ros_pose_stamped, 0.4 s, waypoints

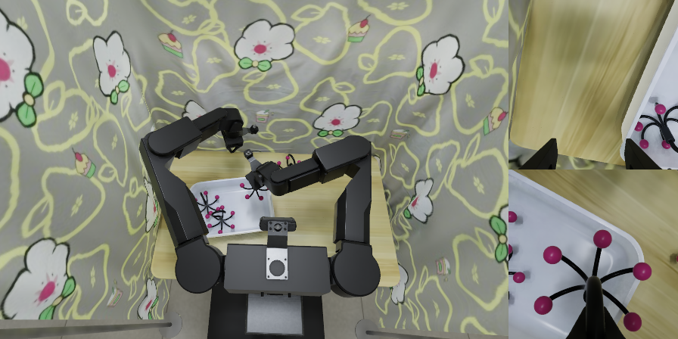R 356 67 224, 32 24 -92, 61 -79 0, 6. L 512 179 201, -8 14 -99, -94 -35 3, 44. Camera -122 45 1209, 46 3 -89, 4 -100 -1
right_pose: {position: {x: 0.3563, y: 0.0672, z: 0.2245}, orientation: {x: -0.927, y: -0.315, z: -0.192, w: 0.064}}
right_gripper: {position: 0.0064}
left_pose: {position: {x: 0.5118, y: 0.1794, z: 0.2005}, orientation: {x: -0.817, y: 0.571, z: 0.073, w: 0.033}}
left_gripper: {position: 0.0436}

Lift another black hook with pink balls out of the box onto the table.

right_pose: {position: {x: 0.3605, y: -0.0552, z: 0.2101}, orientation: {x: -0.947, y: -0.253, z: -0.191, w: 0.055}}
right_gripper: {position: 0.0000}
left_pose: {position: {x: 0.5119, y: 0.1793, z: 0.2006}, orientation: {x: -0.817, y: 0.571, z: 0.073, w: 0.033}}
left_gripper: {position: 0.0448}
